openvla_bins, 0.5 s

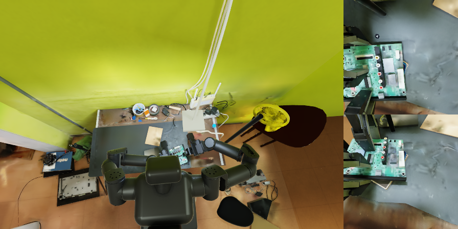R 112 325 1282, -40 47 79, 87 -7 48, 26. L 17 357 1282, 31 30 90, 91 -37 -19, 50. Camera 1352, 1 -40 -92

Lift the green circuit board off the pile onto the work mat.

128 124 119 129 128 128 55 128 125 119 129 128 128 109
